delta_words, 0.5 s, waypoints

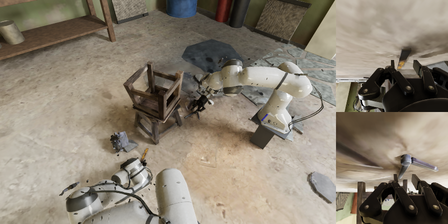R 231 1180 1075, -62 65 -43, 57 0 -82, 43. L -197 1193 601, 25 67 70, -94 0 33, 54. Camera 1214, 0 74 67, 100 0 0

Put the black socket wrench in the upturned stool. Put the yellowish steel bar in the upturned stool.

R right 2 down 16 away 4 tipaway 1 tipright 1 close 12 L right 3 down 6 away 5 ccw 1 close 14
